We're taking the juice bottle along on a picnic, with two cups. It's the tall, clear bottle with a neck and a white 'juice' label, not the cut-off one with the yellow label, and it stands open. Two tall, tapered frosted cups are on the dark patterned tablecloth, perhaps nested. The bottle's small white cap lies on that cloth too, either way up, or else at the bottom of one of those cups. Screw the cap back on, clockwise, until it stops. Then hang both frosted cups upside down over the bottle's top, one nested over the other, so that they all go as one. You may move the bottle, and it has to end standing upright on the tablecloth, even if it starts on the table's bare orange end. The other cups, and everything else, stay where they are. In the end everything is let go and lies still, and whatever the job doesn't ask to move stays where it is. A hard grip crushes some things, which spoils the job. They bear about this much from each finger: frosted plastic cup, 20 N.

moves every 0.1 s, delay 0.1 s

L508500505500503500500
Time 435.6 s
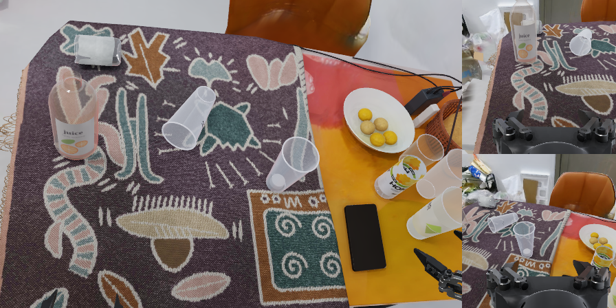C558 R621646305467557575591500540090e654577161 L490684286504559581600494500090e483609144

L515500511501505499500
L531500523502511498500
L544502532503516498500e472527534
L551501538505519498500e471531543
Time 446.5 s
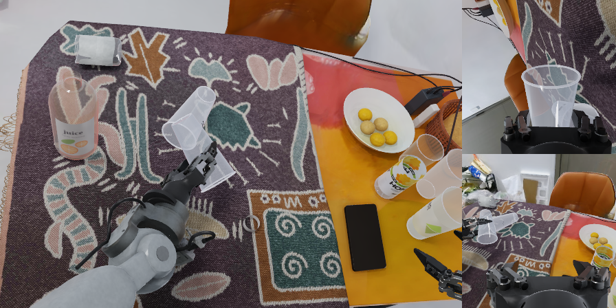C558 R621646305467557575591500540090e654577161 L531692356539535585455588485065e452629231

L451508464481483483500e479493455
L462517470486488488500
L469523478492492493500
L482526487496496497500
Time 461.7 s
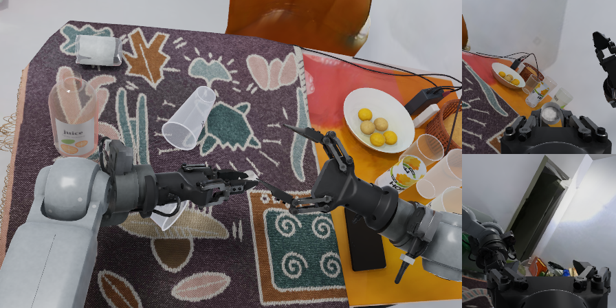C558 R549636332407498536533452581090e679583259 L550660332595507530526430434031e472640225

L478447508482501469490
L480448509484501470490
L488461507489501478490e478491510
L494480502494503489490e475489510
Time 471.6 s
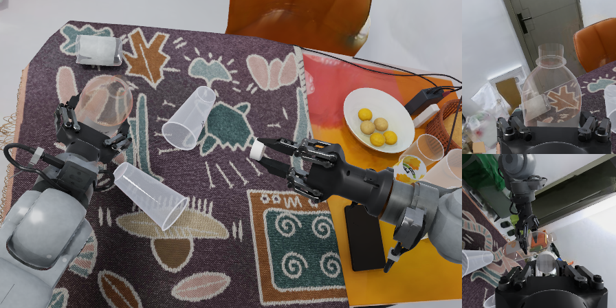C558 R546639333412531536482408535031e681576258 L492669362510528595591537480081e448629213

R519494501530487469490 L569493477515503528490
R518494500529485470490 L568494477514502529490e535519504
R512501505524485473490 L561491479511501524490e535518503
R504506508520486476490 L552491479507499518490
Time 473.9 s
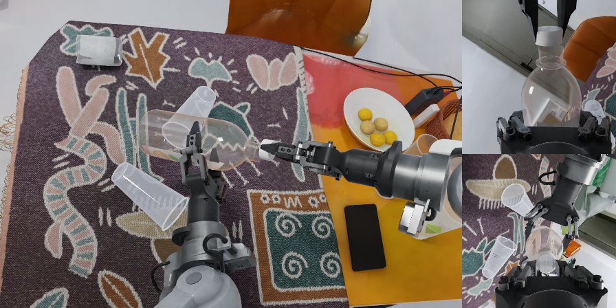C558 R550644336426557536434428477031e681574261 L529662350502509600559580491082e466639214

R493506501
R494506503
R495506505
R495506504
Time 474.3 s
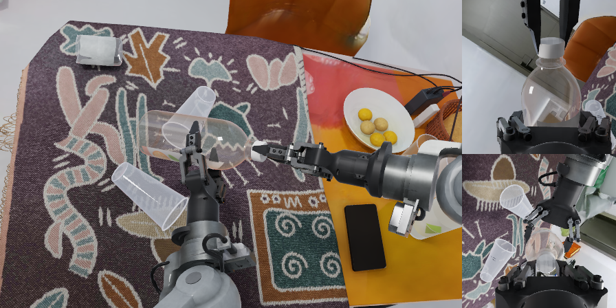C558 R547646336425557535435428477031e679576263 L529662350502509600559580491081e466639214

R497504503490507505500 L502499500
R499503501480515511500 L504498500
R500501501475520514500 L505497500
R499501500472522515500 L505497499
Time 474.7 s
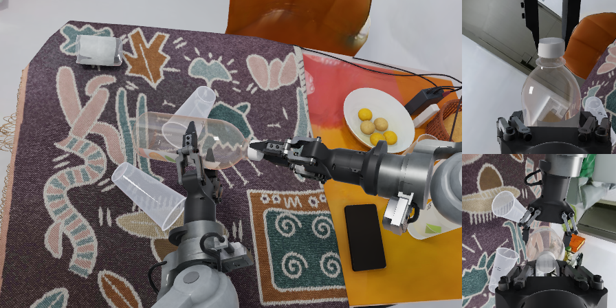C558 R546647338425556534441420503031e679578264 L528663350501510599559581491081e466639214

R499501500474520514500 L505497499
R499501500477518513500 L505497500
R499501499488509507500 L505497500
R499500499497502502500 L505497499
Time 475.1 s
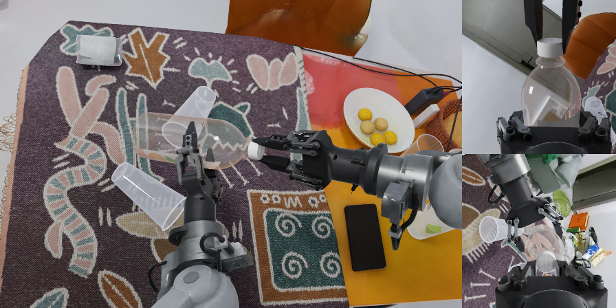C558 R547648339425555535462420546031e679579263 L528663350501510599559581491081e466639214

L505497499
L505497500
L505497499
L505497499
L505497500
L505497500
L505497499
L505497499
L505497500
L505496500
L505497499
R499500499488509507500 L505497499
R499500499475519513500 L505496500
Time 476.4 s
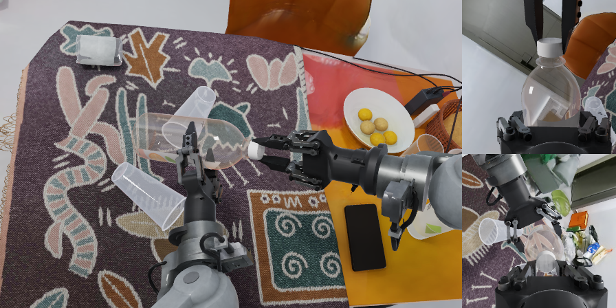C558 R547648338424555535466421552031e679579263 L528663350501510599559581491081e466639214

R499500499468524517500 L505496500
R500500500466526519500 L504497500
R500500500465527519500 L503498500
R500500500464527519500 L502499500
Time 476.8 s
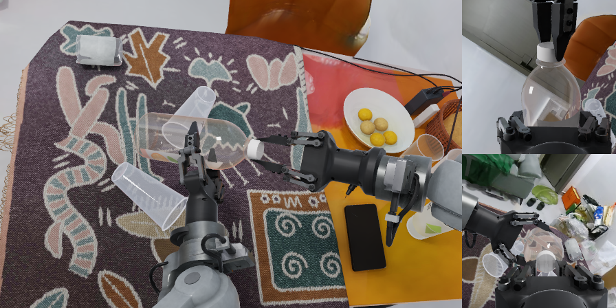C558 R547649338424554536509454588031e678581262 L529662350502510600559580491081e466639214

R500499500465527519500 L502499500
R500499500465527519500 L502499501
R500499501465528519500 L501499501
R500499501465528520500
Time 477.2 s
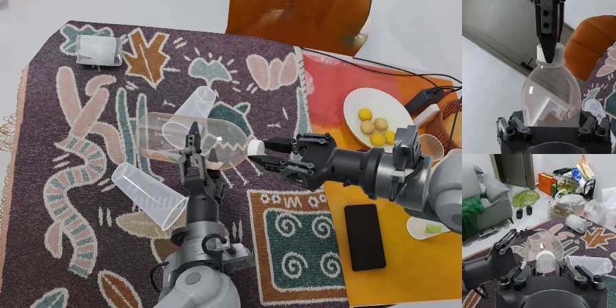C558 R548650337425554537555522580031e678584260 L529662350502509600559580491081e466639214

R500499501465527520500
R500500501465527519500
R500499502464528519500
R501499502464528519500
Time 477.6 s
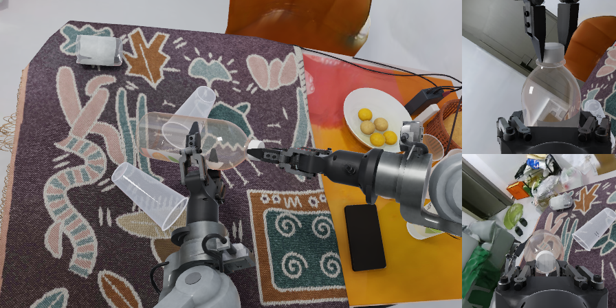C558 R547650336426555538566571526032e677587259 L529662350502510600559580491081e466639214

R501499502468525518500
R501499502471523516500
R501500502484513508500
R501500501497503502500
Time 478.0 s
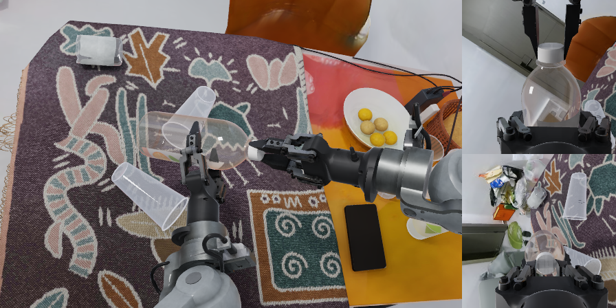C558 R547650336426556538552583479032e677589258 L529662350502509600559580491081e466639214

hold
hold
hold
hold
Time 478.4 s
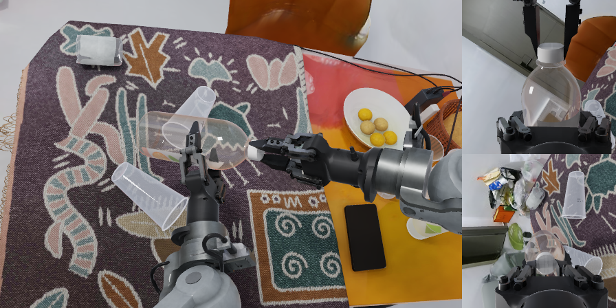C558 R547650336426555539550583477031e677590258 L529662350502509600559580491081e466639214

R501500501501500500540
R501500501500500500540
R508496497500500499540
R514491494500500499529 Le507503492
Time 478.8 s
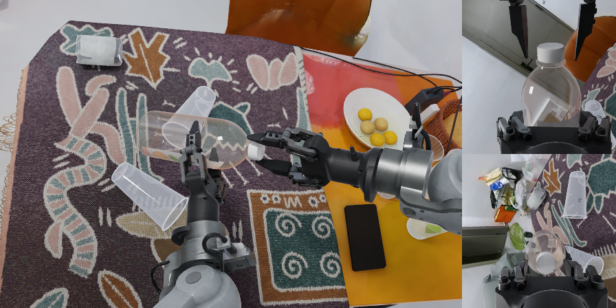C558 R547649336426555539550583477072e678588258 L529662350502509600559580491081e467639213

R517482503500500499517 Le509503490
R518476514500500498508 L499503498
R500483537500502493500 L501493497497503496490
R482494555498503489500 L504483495496507493490
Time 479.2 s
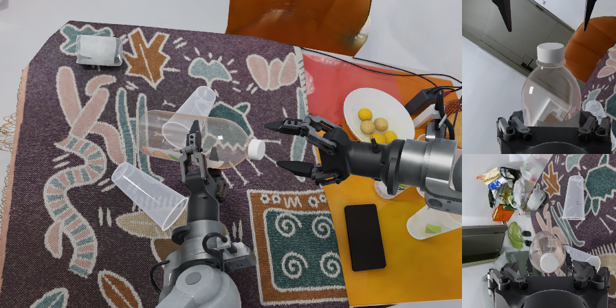C558 R554645341431561538556579474089e675587262 L530661350504511599561578488081e466638211

R462494559497502490500 L506460490492513487490e473489489
R459495559497503489500e436536567 L511446484488518482490e467485489
R462510551497502488500e434527558 L518446472487519479490
R463524545497502489500 L527464461484520480490
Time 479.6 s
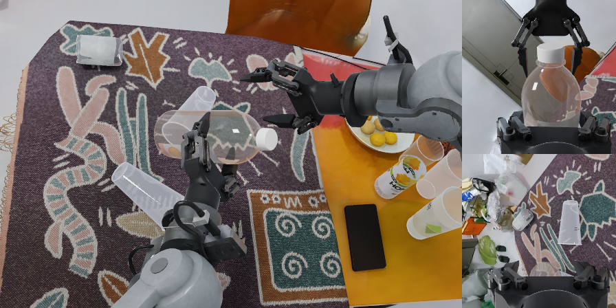C558 R543647360444573538567567468089e659598279 L535647344528522594571561465081e457635208

R475545528496502487500 L524509464480520481490
R483555515495503486500 L516542475480519482490
R489561508494503486500 L504569485476517486490e496497503
R490562507495502487500 L500575490474516487490e502502516
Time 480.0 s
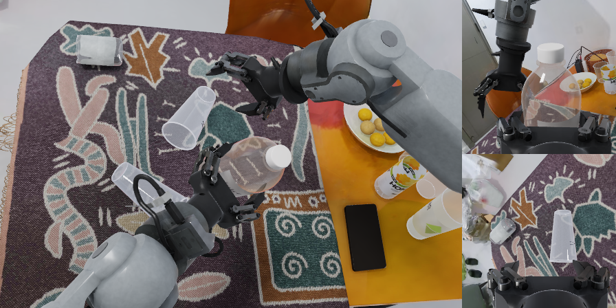C558 R536668371463586535578549461089e636604292 L547656329566533568565519427081e450630207

R489558508497501491500 L497564498481511491490
R488553508498501495500 L496559500488506496490
R491538506 L499546498493503498490
R494525503 L498536499497500500490
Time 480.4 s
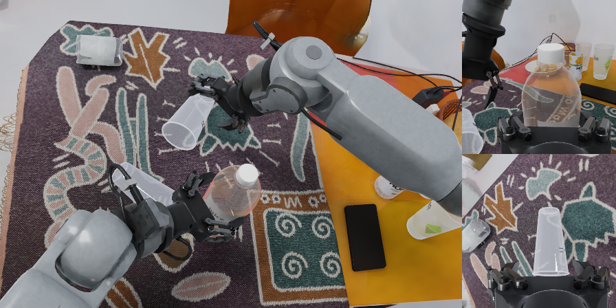C558 R532687375471590534581542458089e625607295 L547676328576537553557499418081e451631212

R497510502 L499523500
R499504500 L500517499
L499509499
L499505499
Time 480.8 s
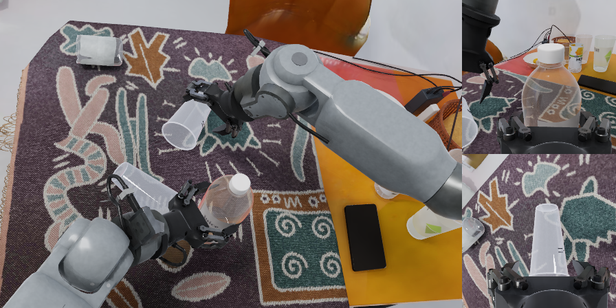C558 R531692375472590533581541458089e622609295 L547683328577537553557498418081e453633213

L499505499
L499505499
L499504499
L499504499
L499504499
L498504498
L498504498
L499504499
L499504499
L499504499
L499504499
R499505501 L498504498499500501514
R499511502 L498503498499500501509
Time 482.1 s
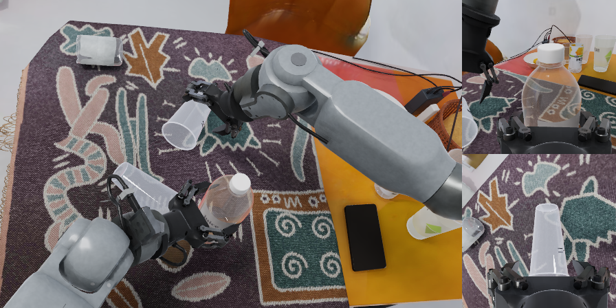C558 R531692375472590534581541458089e621609295 L547684328577537553557498418082e453633213

R496522504 L494500496499500501508
R494531505 L490496494
R493529504 L486492491
R494523504 L484490489
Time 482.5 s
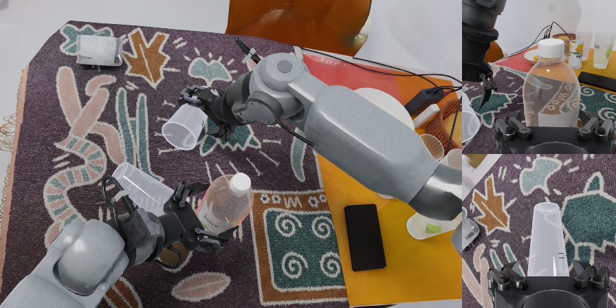C558 R529701378472590534581541459089e616610295 L544684326576539552558497418089e451631211

R495515504 L473486489501501501500
R496511502 L464483488502502504500
R498505501500500500495 L463486496507509519500
R499501500500500500495 L469491501511516532500
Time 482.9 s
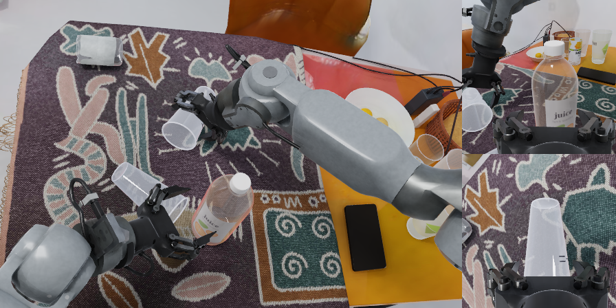C558 R528706379472590534581541458088e612611296 L532681321574544550555503416089e442625208

R500500500500500500491 L475487510512521535500
R500500500500500500491 L477491511510524534500
R500500500500500500491 L477493516508526533500
R500500500500500500491 L476497517505527532500
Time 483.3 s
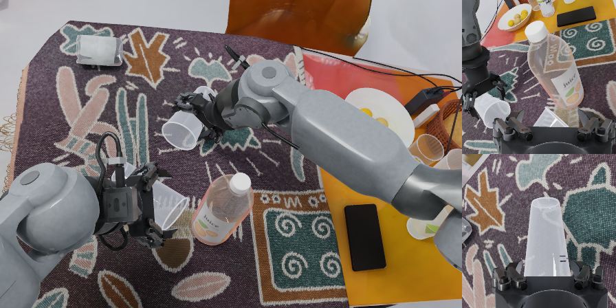C558 R528707379472590534581541458078e611611296 L519680324557574537516534407089e433615223

R500500500500500500491e500495504 L477500519503529530500
R500500500500500500491e500495504 L478503519500531529500
R503500501500500499491 L480515520499525523500
R504500502500501500495 L482525521498518516500
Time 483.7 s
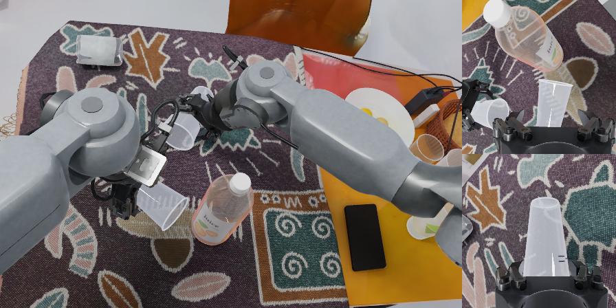C558 R527707378471590533581541459072e611610296 L509682331532593519461531413089e434608245

R503500501499501500495 L489528509497509508500
R503500501499501500495 L498520505
R503500501500501500506 L501511500
L502504498
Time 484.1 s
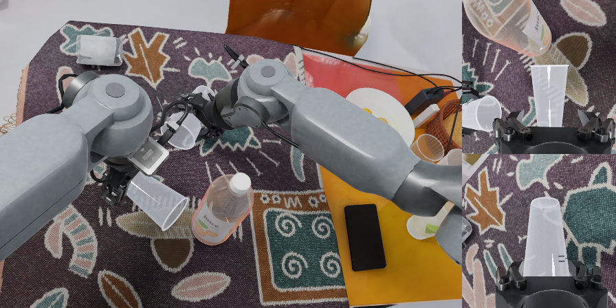C558 R527707379472590533581541459072e611610297 L505691335524596513448524418089e438608253

hold
hold
hold
hold
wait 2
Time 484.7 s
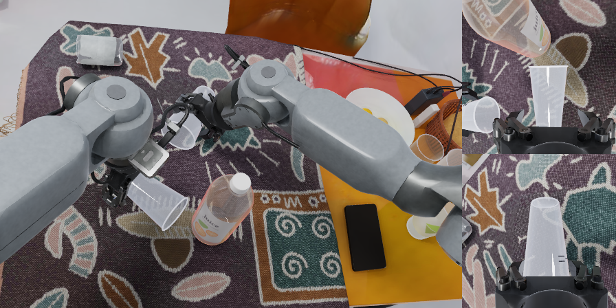C558 R527707379472590534581541458072e612610296 L505691335524596513448524418089e439608254

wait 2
R500493500 L502506501500500500495
R500486500 L504512502500500500495
R499469500502499500500 L506525504500500501495
R500455500503498500500 L507535505
R500445497517493501500 L506534502
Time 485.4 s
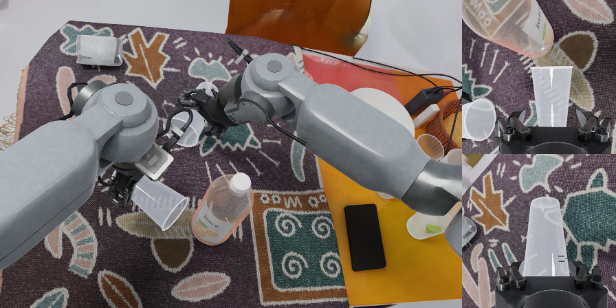C558 R528699378472590534582541459072e617609296 L508697337524596514448525418084e442610255

R502441494531488501500 L501528501
R506449478535485498500 L500519502
R509454474536486496500 L500514501
R507455471536489494500 L499507501500500500495
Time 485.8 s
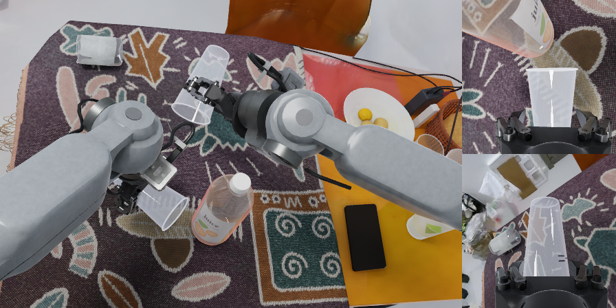C558 R529674377464567565585552493072e635607291 L510707337524596513448524418084e446614256

R507457470535491493500 L498503500500500500495
R505459467535493491500 L498502500500500500491
R508461467536496489500 L497501500500500501491
R506467460535499488500 L497501500500500501491
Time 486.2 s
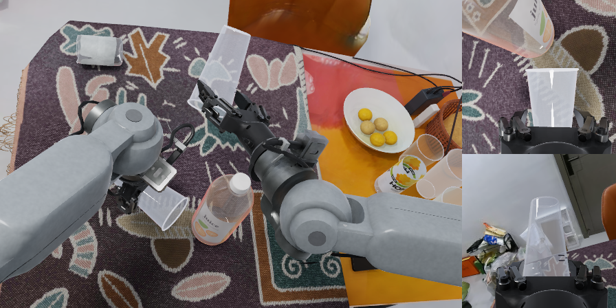C558 R532652368461525589588537529072e646606284 L511708337524596513447524418076e447614256

R507472456534501488500 L498501500500500500491
R505482447532503489500e492532472 L498501501500500500491
R509491443530506490500e490540462 L498501501500500501491
R511506442515504494500 L497501501500499501491
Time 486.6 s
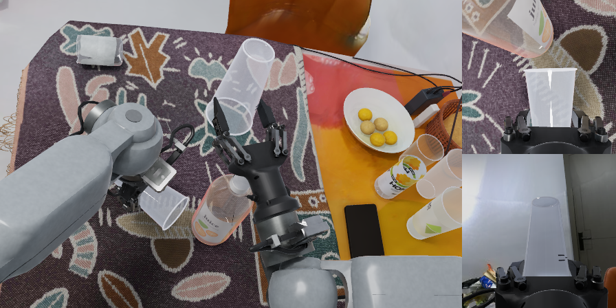C558 R538637351465480592593505536072e646614277 L511708337524596513447524419065e447614256

R510514445 L498500500500499500495
R508508460e512513464 L498500500500500500495
R505508474e509513464 L498500500500500500495
R506506489 L497500501500500500506
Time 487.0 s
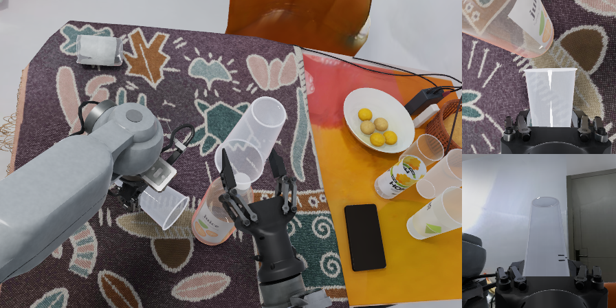C558 R542639332466474591594499535072e649621264 L511708337524596513447524418065e447614256

R502503496 L497500501
L497501501
L497501501
L497500501
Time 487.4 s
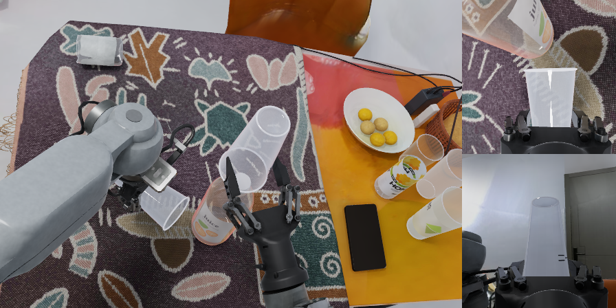C558 R543640331466475591594499535072e650623260 L511708337524596513447524419065e447614256

L497500501
L497500501
L497500501
L497500501
L497501501
L497501500
L497500500
L498500500
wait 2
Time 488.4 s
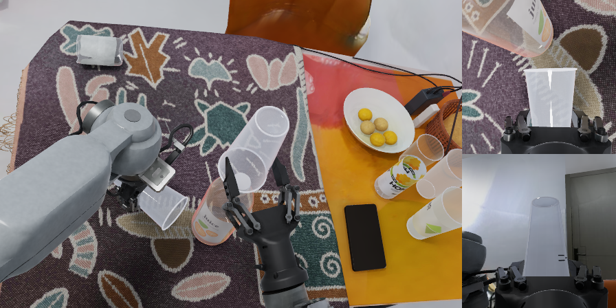C558 R543640331466475591594499535072e650623260 L510708337524596513447524418065e447614256

R500507500501500498500
R500514500501500495500
R499529501501500493500e495510484
R498538500501500493500e492514479
R502537500499501496500
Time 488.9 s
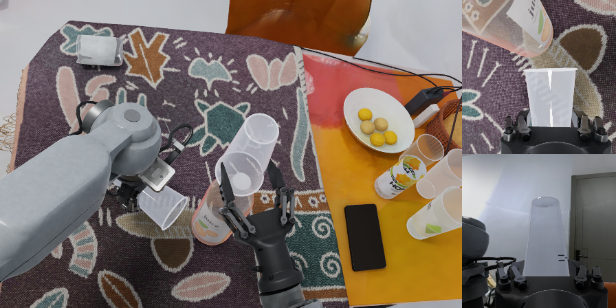C558 R543647331464475590593491535072e649624257 L510708337524596513447524418065e447614256

R500528499
R499518500e492510487
R499514500e493510484
R501509500
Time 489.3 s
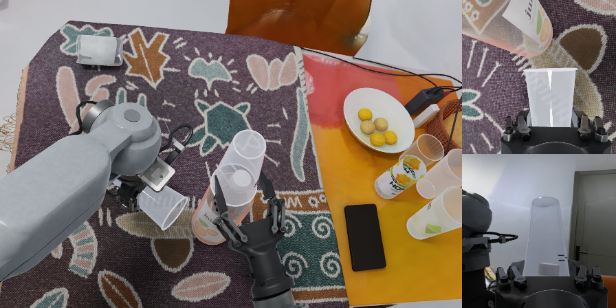C558 R543657331463476590593489535072e647628252 L510708337524596513447524418065e447614256

R500504500
hold
hold
R499501500500500500518 L500493500
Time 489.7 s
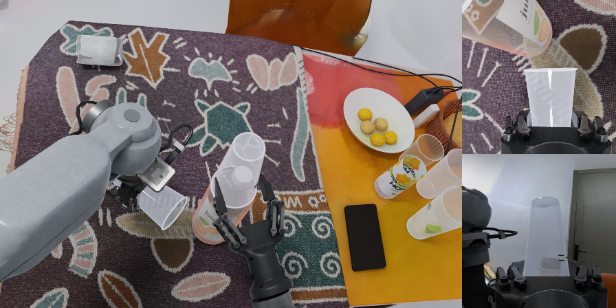C558 R543658331464476590593489535072e646629250 L510708337524596513447524418065e447614256

R500501499500500500518 L500485500
R503502490500500500513 L502467502501501500500
R506505482e503503480 L503454503503502499500
R518509465e512499468 L506440504513513494500
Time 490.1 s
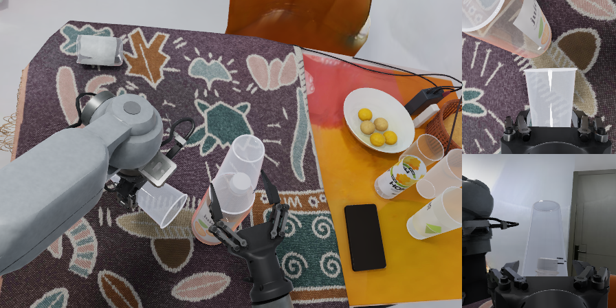C558 R543658329463476590593489535088e647629248 L509700337523597513447523419065e443611255

R529511453 L506434502522523491500
R545506462 L505432500528527492500
R554497475 L508433497531528493500
R545495488e531476480 L508434494533527496500
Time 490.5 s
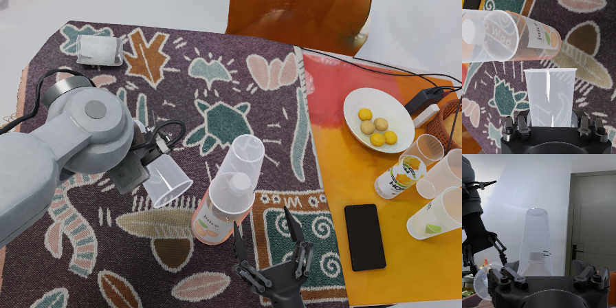C558 R559659314464476590593490535089e656625237 L509670340541583538427555459065e427600241

R530497493e519484479 L507435495534525498500
R516499496 L509435494535523500500e478478460
R506500498 L506436495536520501500e482479462
L507436494537517503500
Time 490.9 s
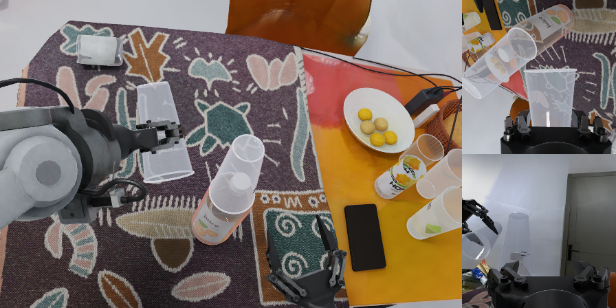C558 R567658313464476590593489535089e663619233 L511646340554561558421560511065e417590227

Re499501490 L505436495539515505500
Re499501488 L517439491539512505500
R502500500 L523445490539508506500
L545464481535506506500
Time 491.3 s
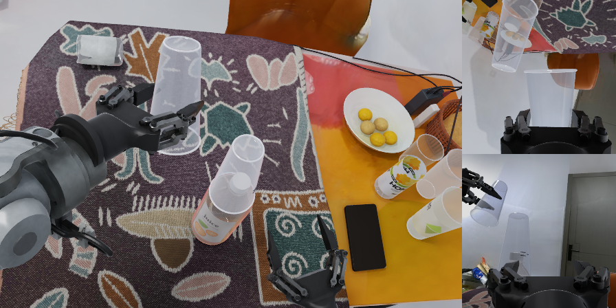C558 R567658313464476590593489535089e663619230 L514619340562527574422530555065e414584217

L557482478530503506500
L563497475515503501500
Re498502492 L556504479503502499500e524544512
Re498502491 L540504485e520533507
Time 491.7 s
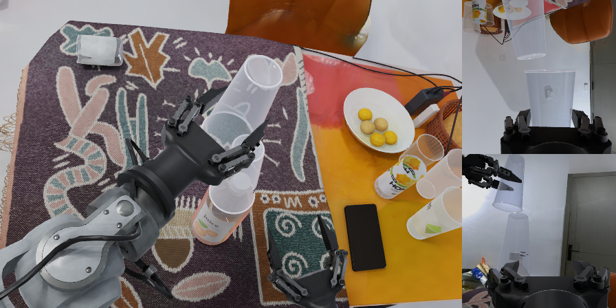C558 R567658313463476590593489535089e663619230 L538613333564506577423501564065e419597222

L525501490
L511501496
L506501497
hold
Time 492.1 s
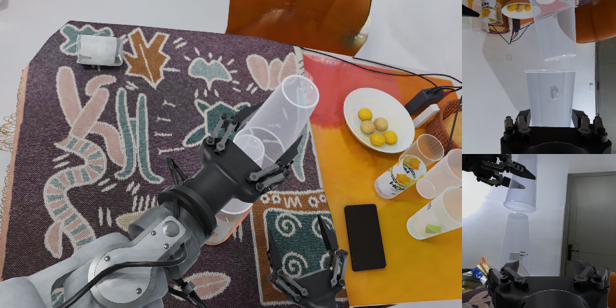C558 R567658313464477590593489535089e663619228 L544613330564506576423502564065e424604224

hold
hold
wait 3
L496504504
L493509507
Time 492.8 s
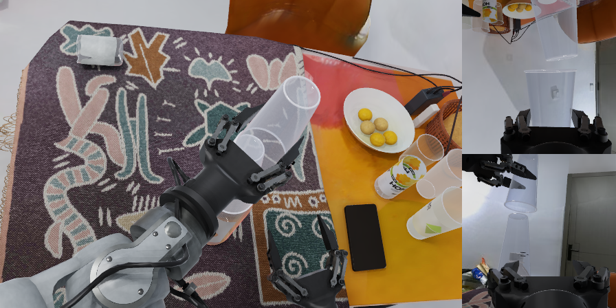C558 R567658313464476590593489535089e663620228 L545613330565505576424502565065e424604224

L491525508499499501500
L492537506
L498546501498500501500
L501549498
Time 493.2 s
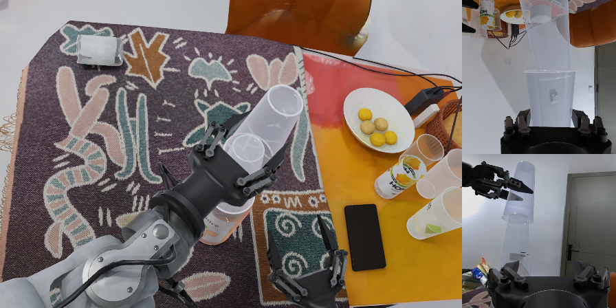C558 R567658313464476590593489535089e663620228 L543622332564506576423502564065e425606223

L502548497498500501500
L502546497
L501534498
L500528498
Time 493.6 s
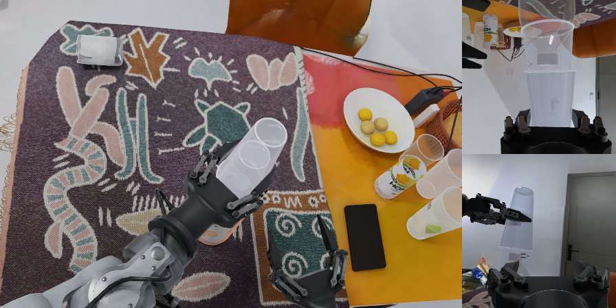C558 R567658313464476590593489535089e663620228 L544639331565507576424503565065e429611223

L499519500
L500515500
L498513499
L497512498
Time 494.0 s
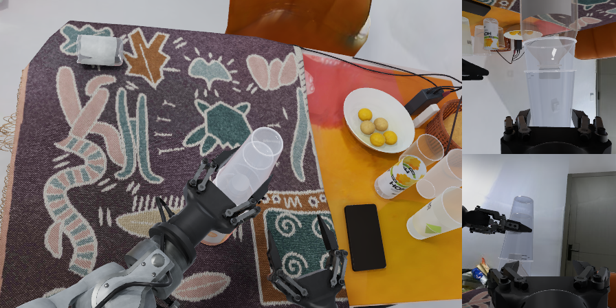C558 R567658313464476590593489535089e663620228 L545643331565506576424503565065e431613223

L497512498
L497512499
L497511499
L497511499
L497511499
L497511499
L497511499
L497510499
L497510499
L497510499
L497510499
L497510499
L497510499
L497510499
L497510499
L497510499
L497510499
L497510498498499502526
L497510498498499502526
L494503494500500500518
